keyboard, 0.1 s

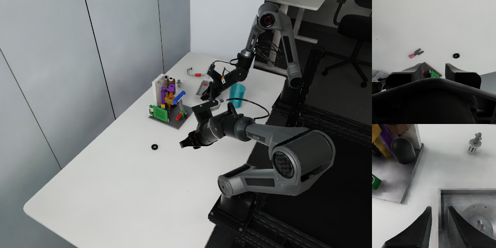R 88 813 1055, -65 73 21, 31 -1 95, 23. L 40 674 637, -26 82 51, -89 0 -46, 36. Camera 851, 0 69 73, 100 0 0

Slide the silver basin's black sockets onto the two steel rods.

R> f2 L> x1
